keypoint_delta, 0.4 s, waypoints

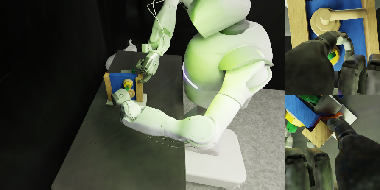R -12 612 750, -63 75 19, 21 -7 97, 41, tips -53 -65 201, -52 -117 200, -29 -73 101, -9 -76 96, 11 -84 87. L -119 695 663, -23 76 61, -64 -59 49, 0, tips -37 93 187, -39 98 187, -23 80 98, -2 81 92, 15 86 84. Camera 826, 0 72 70, 100 0 0

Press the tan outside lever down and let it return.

R500500500509497540491503460t500500500i500500500 L466493527528532470531525467m500500500
